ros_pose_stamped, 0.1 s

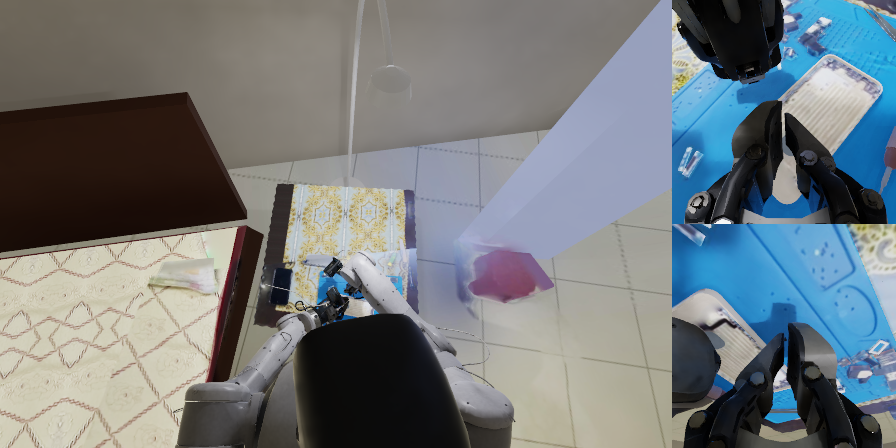R 394 -42 23, 0 0 -100, 77 -64 0, 1. L 342 -14 31, 50 -78 -38, -84 -54 0, 0. Camera 65 30 1277, 43 0 -90, 2 -100 0
right_pose: {position: {x: 0.3941, y: -0.0422, z: 0.0234}, orientation: {x: 0.905, y: 0.425, z: 0.000, w: 0.001}}
right_gripper: {position: 0.0008}
left_pose: {position: {x: 0.3422, y: -0.0139, z: 0.0314}, orientation: {x: 0.729, y: -0.398, z: 0.490, w: 0.266}}
left_gripper: {position: 0.0000}

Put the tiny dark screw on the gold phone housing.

right_pose: {position: {x: 0.3929, y: -0.0427, z: 0.0246}, orientation: {x: 0.905, y: 0.425, z: 0.001, w: 0.001}}
right_gripper: {position: 0.0000}
left_pose: {position: {x: 0.3422, y: -0.0137, z: 0.0313}, orientation: {x: 0.729, y: -0.398, z: 0.490, w: 0.266}}
